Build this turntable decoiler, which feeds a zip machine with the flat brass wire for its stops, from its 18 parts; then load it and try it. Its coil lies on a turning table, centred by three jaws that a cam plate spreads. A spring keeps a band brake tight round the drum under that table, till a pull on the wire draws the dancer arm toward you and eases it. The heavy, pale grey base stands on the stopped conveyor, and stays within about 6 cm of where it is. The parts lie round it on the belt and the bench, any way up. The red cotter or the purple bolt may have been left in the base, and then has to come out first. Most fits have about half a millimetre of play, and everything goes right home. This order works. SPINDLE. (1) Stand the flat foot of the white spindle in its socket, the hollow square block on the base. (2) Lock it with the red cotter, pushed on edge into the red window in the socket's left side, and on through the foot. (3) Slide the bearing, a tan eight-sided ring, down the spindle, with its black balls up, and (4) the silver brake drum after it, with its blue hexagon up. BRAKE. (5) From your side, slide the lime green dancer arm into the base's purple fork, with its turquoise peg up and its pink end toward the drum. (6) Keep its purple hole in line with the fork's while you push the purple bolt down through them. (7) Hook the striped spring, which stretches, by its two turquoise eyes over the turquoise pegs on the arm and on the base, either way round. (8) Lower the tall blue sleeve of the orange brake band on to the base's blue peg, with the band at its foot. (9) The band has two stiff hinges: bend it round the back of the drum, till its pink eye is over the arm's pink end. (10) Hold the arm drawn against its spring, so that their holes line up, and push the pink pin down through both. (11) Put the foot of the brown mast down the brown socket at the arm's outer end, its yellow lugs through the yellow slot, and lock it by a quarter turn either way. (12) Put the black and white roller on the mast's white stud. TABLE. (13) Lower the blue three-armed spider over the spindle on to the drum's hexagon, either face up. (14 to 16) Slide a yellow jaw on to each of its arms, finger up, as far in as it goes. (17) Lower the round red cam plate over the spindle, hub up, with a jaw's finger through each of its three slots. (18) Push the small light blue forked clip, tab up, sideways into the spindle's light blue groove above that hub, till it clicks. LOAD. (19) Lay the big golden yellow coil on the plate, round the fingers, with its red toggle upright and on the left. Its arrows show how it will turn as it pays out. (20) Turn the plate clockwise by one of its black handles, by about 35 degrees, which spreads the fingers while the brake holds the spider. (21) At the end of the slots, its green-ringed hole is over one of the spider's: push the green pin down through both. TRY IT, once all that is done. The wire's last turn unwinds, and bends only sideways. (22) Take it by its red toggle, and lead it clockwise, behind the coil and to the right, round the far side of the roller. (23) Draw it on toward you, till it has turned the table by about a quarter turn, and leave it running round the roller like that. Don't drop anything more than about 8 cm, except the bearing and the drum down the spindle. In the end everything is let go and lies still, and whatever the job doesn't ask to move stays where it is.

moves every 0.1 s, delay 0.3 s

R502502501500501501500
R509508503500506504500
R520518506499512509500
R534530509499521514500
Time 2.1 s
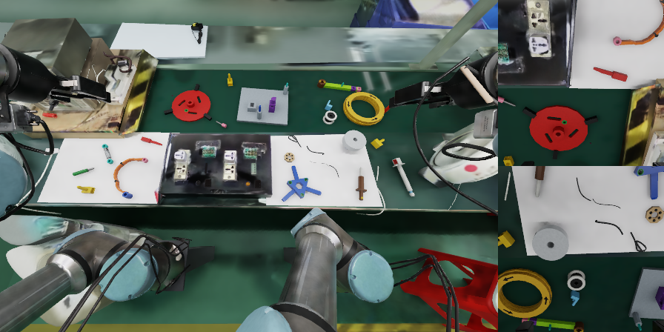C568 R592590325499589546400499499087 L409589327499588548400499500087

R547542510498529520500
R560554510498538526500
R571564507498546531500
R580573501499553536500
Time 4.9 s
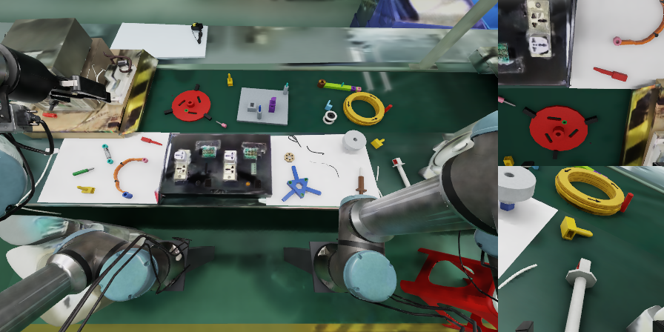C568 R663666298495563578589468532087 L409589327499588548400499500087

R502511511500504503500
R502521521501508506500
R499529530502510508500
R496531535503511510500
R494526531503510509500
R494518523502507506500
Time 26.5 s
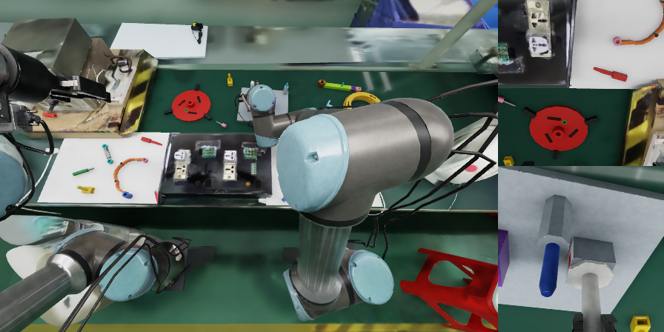C568 R503669402492572569401500487016 L409589327499588548400499500087

hold
hold
hold
hold
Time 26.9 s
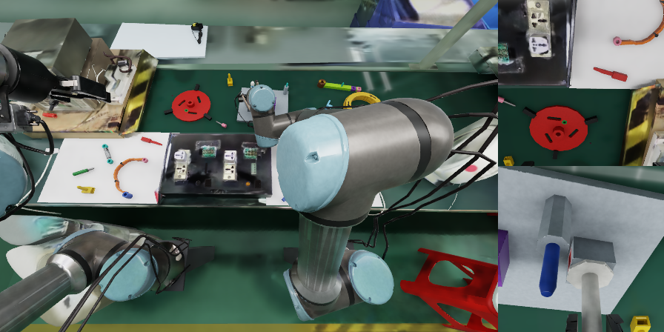C568 R503669402492572569401500487024 L409589327499588548400499500087

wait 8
L500503503499498499500
L500512512497494498500
L499527525494486495500
L497545539491478492500
L493566552488469489500
L487588560485460487500
L479608564482453485500
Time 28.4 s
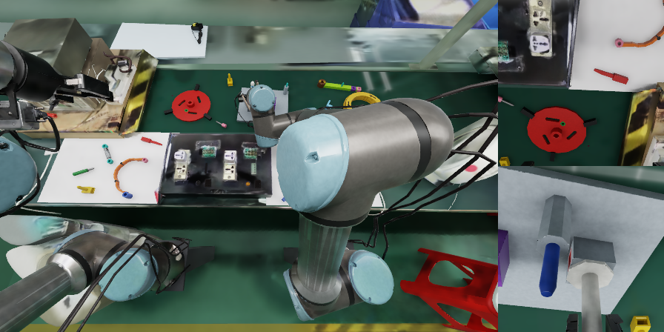C568 R503669402492572569401500487024 L409592330499589546400501495087

L481589549486462489500
L475601545485459488500
L470612540484456489500
L464628535482451488500
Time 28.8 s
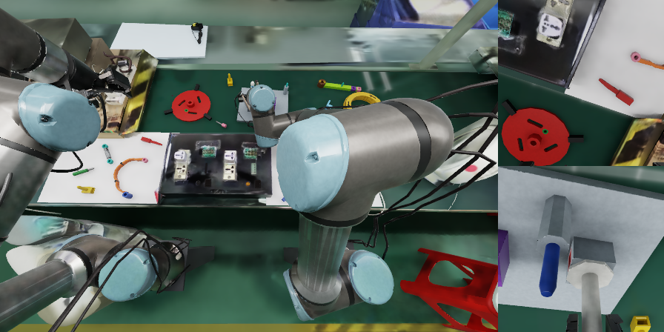C568 R503669402492572569401500487024 L407610344496594534407509465087

L470604525486460491500
L467608518486459492500
L467607510486461493500
L467606504486461494500
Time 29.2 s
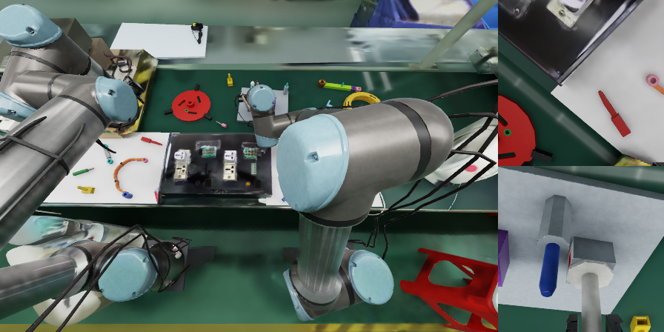C568 R503669402492572569401500487024 L400636354496598520427510433087

L469597499487465495500
L476576497490473496500
L484551496493482497500
L491530497496489498500
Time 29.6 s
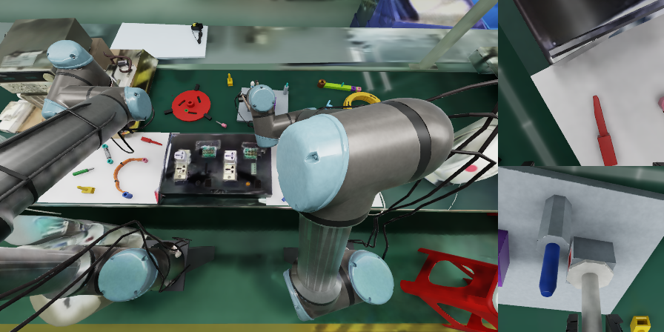C568 R503669402492572569401500487024 L392662358498600507453505412087

L495516498498494499500
L498508499499497500500
L499504499
L499502499
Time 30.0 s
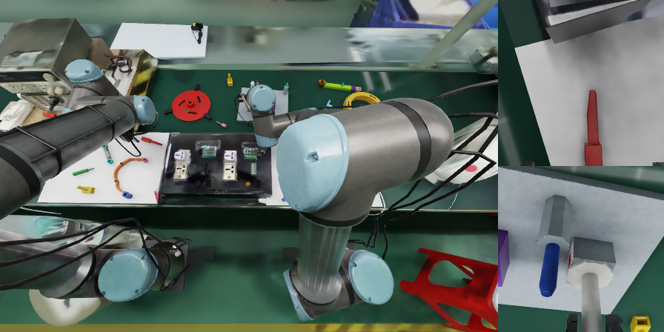C568 R503669402492572569401500487024 L388676357500600500470500405087

hold
hold
hold
hold
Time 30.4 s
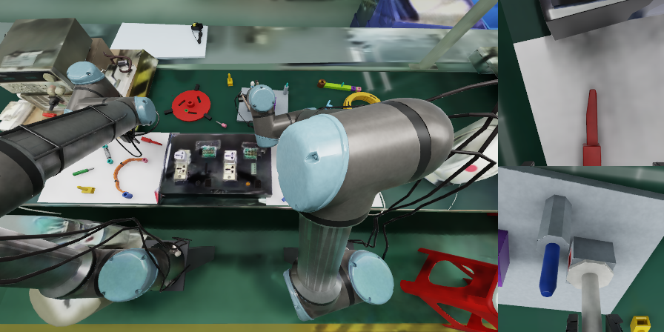C568 R503669402492572569401500487024 L387677357500600500472500404087

hold
L501505500500500500460
L501510500500500500460
L502514500500500500460
L502516500
L502516500500499500460
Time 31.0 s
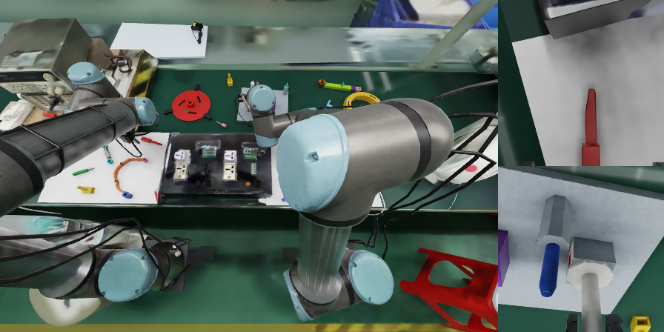C568 R503669402492572569401500487024 L387678357500600499472499404087

L502515500500499500463
L502514500500499500478
L502512500500499500482
L502511500500499500485
